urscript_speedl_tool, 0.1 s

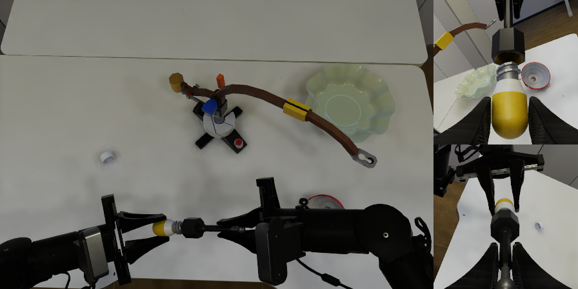R 15 566 95, -86 51 10, -11 -36 93, 9. L -95 622 103, 95 16 27, 17 47 -87, 28. Camera 863, 0 93 38, 100 0 0

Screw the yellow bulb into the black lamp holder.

speedl(in_tool([0.004, 0.007, 0.015, -0.02, 0.00, -0.04]), a=5) # right
rq_move(255) # right
speedl(in_tool([0.000, 0.000, 0.000, 0.00, 0.00, 0.00]), a=5) # left
rq_move(194) # left
